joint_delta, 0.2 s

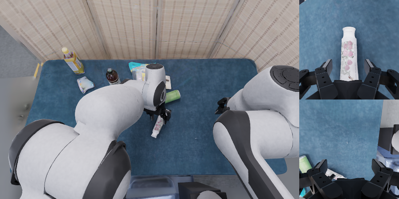R joints -1 -40 1 -154 0 112 45, 325 -250 305, -3 0 -100, -100 1 3, 85. L joints -22 29 -7 -115 -14 122 145, 420 -38 56, -44 -6 -90, 42 87 -27, 62. Camera 195 17 894, 38 -1 -92, -5 -100 0

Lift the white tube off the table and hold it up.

L499514495484498534503501
